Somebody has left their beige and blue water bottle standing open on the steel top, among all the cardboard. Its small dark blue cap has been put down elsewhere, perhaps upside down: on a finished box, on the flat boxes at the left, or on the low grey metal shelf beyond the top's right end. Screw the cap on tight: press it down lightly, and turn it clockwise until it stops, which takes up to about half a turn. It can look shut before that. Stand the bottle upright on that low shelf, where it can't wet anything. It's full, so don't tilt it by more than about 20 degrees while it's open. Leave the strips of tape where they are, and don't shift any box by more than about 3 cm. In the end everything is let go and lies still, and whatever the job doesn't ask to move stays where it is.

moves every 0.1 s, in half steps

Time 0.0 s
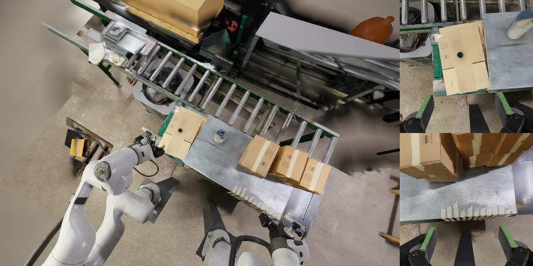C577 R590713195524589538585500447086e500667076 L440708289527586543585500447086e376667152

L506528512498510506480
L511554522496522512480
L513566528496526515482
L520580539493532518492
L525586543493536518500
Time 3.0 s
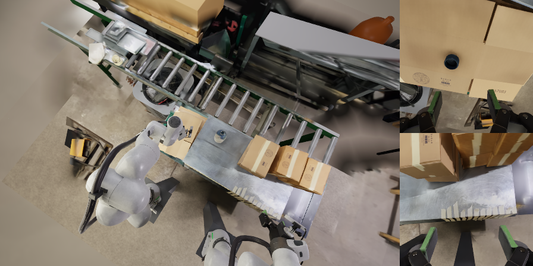C577 R590713195524589538585500447086e500667076 L454790322489599506481504402066e426648236

L523556539497522510500
L518546535498520509500
L516538531498518509500
L513534528499518507500
L513530526499518507500
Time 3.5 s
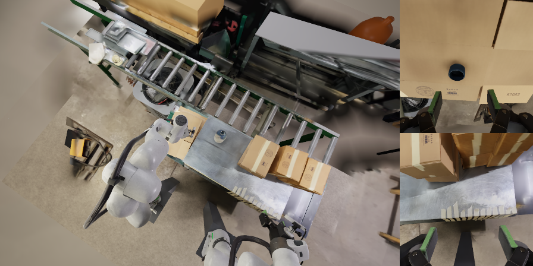C577 R590713195524589538585500447086e500667076 L457798326483598505471500404066e434654243

L510526523499516507500
L510522523501514506500
L509520520499512504500
L508518519499512504500
L508518519499512504500
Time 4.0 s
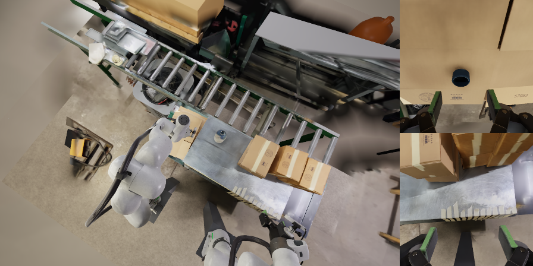C577 R590713195524589538585500447086e500667076 L458802328481598505465499406066e437657246

L505514517499510504500
L504508514500508503500
L504504511500506503500
L502500510
L504498508
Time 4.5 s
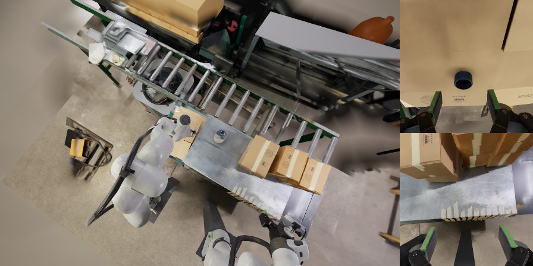C577 R590713195524589538585500447086e500667076 L458804329480598506463498407066e439659248

L502498507
L501498506
hold
hold
hold
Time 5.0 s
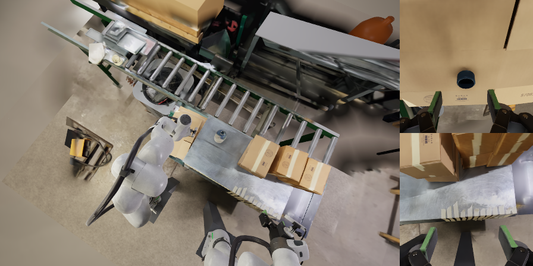C577 R590713195524589538585500447086e500667076 L458804330480598507461498408066e439659248

hold
hold
hold
hold
L496520499
L493538499
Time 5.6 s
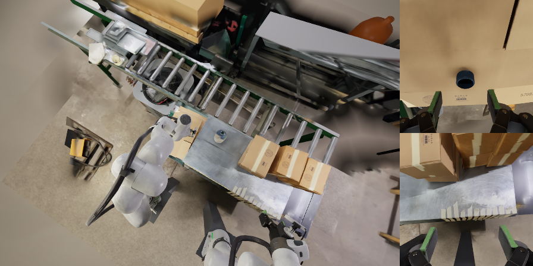C577 R590713195524589538585500447086e500667076 L458805329479598506461497408066e439660248

L490552502
L492558507
L495552509
L498544509
L501532508
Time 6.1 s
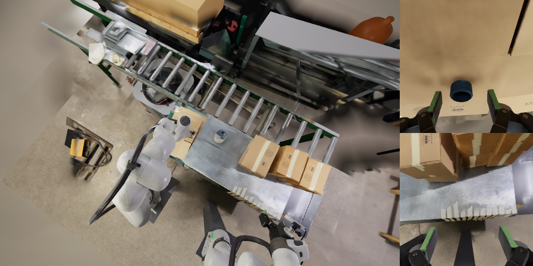C577 R590713195524589538585500447086e500667076 L456813329478597505461496408066e441664252

L502522510
L504512508
L505506509
L505504507
L505502507
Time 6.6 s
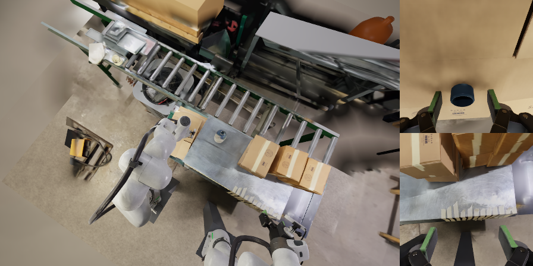C577 R590713195524589538585500447086e500667076 L455815329478597505461496408066e442666254

L506504505504500495460
L506504505504500495460
L503504503503500497460
L501502498501500498460
L500500497501500498460
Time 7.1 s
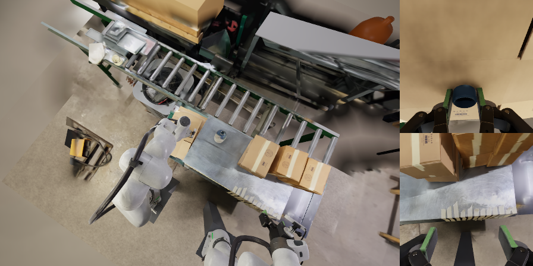C577 R590713195524589538585500447086e500667076 L456816330479598506461498408034e442666254

L500500497500500500466
L499500494498500499467
L499500494498498499467
L499500494
L498500496
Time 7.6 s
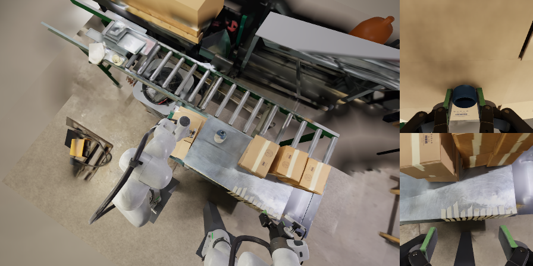C577 R590713195524589538585500447086e500667076 L456816330479598506461498408034e442666254

L498500496
L498500496
L501472496
L501444496
L503416497
L502396494
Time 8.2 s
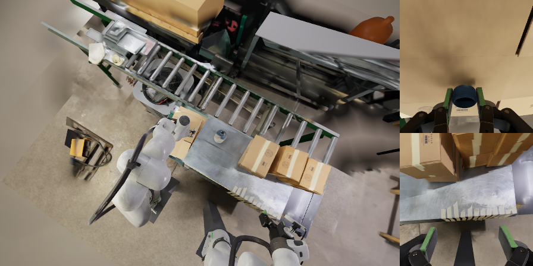C577 R590713195524589538585500447086e500667076 L457813331480598506462498408034e441664253

L499414492
L495440491
L490466490
L489484491
L491490495501502506490
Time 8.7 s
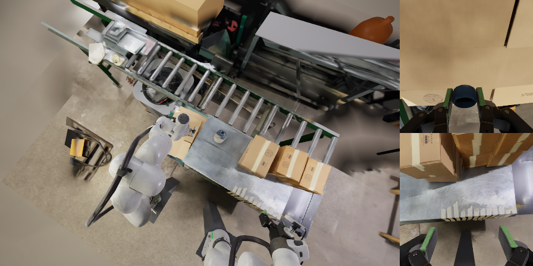C577 R590713195524589538585500447086e500667076 L458803330482598506462499407034e437659248

L493488497501502506490
L493488499
L496488499
L498490499
L501494498
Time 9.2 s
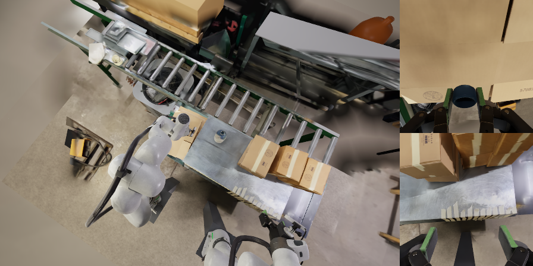C577 R590713195524589538585500447086e500667076 L456802330480598506460498408034e437658248

hold
hold
hold
hold
hold
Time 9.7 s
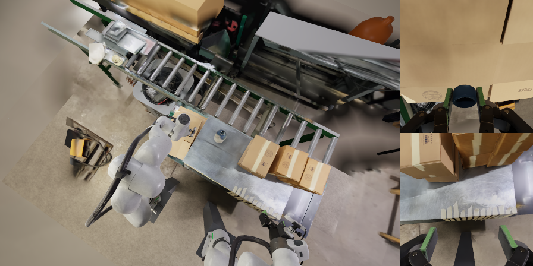C577 R590713195524589538585500447086e500667076 L456802330479598506461498408034e437658247

hold
hold
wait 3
R487502528501498508480 L518484499494500488490
R476504555502494514480 L537468496489500476490
R470504566502494517482 L543460494488500470490
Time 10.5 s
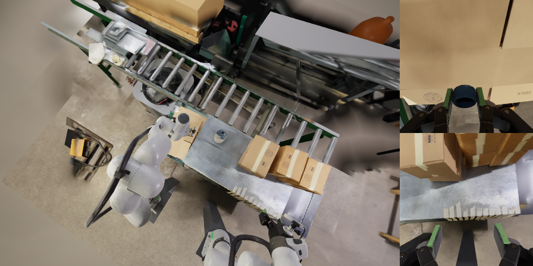C577 R589713197521590539585502448070e502665077 L459800329484599504462498407034e435657247

R468500585501492521491 L548448492485502465490
R466498596501492524500 L550440492483504461490
R471496590501494521500 L548446492485504465490
R470498594501494524500 L551444495484504462490
R469498599500494526500 L556442494483504461490
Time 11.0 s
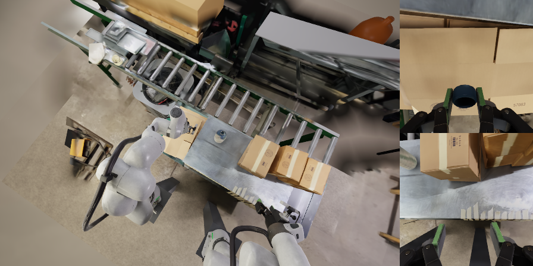C577 R582715211508591541587514453065e512656083 L467791327505600496463498407034e428653245

R473498588501494524500 L552450496486504463490
R472498593501494524500 L554446497486504463490
R471498597503494525500 L558442495484504459490
R475498588502496522500 L554448497486504463490
R473498591502494522500 L554444500489504460490
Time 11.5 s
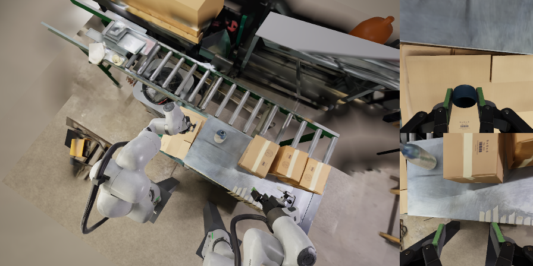C577 R575715225494591541586526456065e522648092 L476782324525596486462497407034e424651244

R471498597501494524500 L558442501487504459490
R474496590502492522500 L553446501487504462490
R473498594502492522500 L556442501489502460490
R472498598502490522500 L560440502488502457490
R475498588502490520500 L554444503489502460490
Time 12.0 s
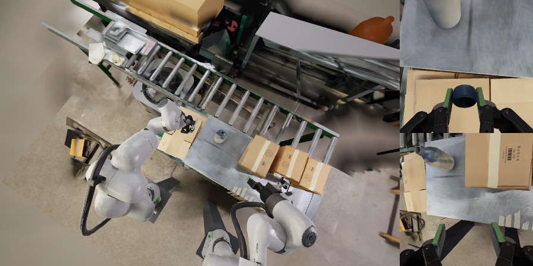C577 R569716239480589542583538459065e531643104 L485773322545587478462496408034e421650243

R474500592504490521500 L556442504490502458490
R472500595502488522500 L559438506490502456490
R475498585502490520500 L553444507491500460490
R473498588501488521500 L557442510490500458490
R467498592501488524500 L561438508490500456490
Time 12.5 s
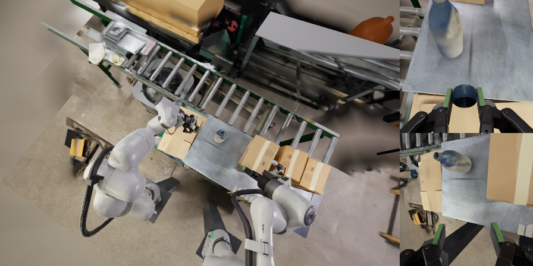C577 R563717253467584542579549463065e536640118 L494764319562573471461496408034e420650244

R472498583501488521500 L555444511491500460490
R471498587502488522500 L557444512490500458490
R469498593502488522500 L560444515490500456490
R472498583502488520500 L555450518490500458490
R471498590502488520500 L556448520490498458490
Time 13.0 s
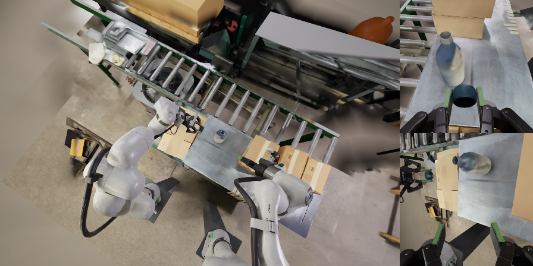C577 R557717267454579541573560467065e540640133 L503754317575555465460496408034e419651246

R468498595502488522500 L559444519490498456490
R472498586504488521500 L553448520491498460490
R471500590504488521500 L556446520491496457490
R470500594502488522500 L559440519489496453490
R472498586502490520500 L552446521491496457490
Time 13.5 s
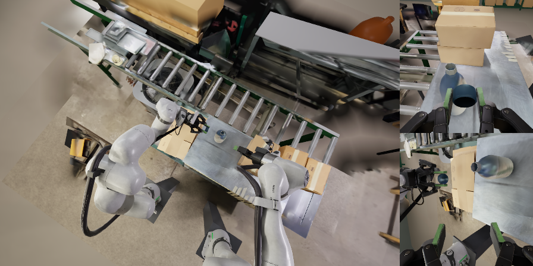C577 R550718280442571539565570471065e541643148 L512745314585535461459496409034e418653249

R471500590504488521500 L554444523491496457490
R469500596504488521500 L555440524491496454490
R472498586505488519500 L550444525491494457490
R471500590505488519500 L550442525491494457490
R473498588505490519500 L548442526491494457490
